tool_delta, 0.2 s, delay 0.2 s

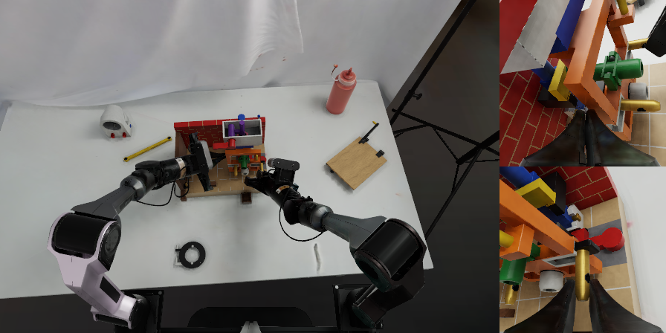R 31 837 366, -38 61 70, 88 47 6, 11. L -90 796 405, 73 49 48, 26 44 -86, 0. Camera 940, -1 91 42, 100 1 0

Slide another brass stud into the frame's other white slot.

R496486504500500500489 L498499500500500500500
